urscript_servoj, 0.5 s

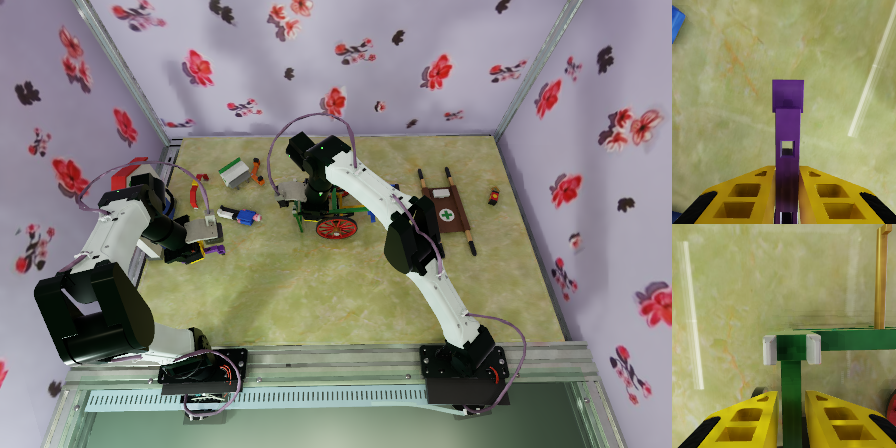R joints 43 142 140 -78 -11 -49, 365 60 102, 0 25 -97, 100 3 0, 15. L joints 14 84 62 -66 15 89, 250 328 113, 8 -24 -97, -96 -27 -1, 12. Camera -106 -5 847, 50 -1 -86, -1 -100 0
servoj([0.7514, 2.4793, 2.4402, -1.3634, -0.1898, -0.8614]) # right
rq_move(214) # right
servoj([0.2369, 1.4691, 1.0740, -1.1524, 0.2596, 1.5555]) # left
rq_move(223) # left

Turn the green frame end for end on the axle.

servoj([0.7471, 2.4707, 2.4373, -1.3581, -0.1991, -0.8548]) # right
rq_move(153) # right
rq_move(255) # left
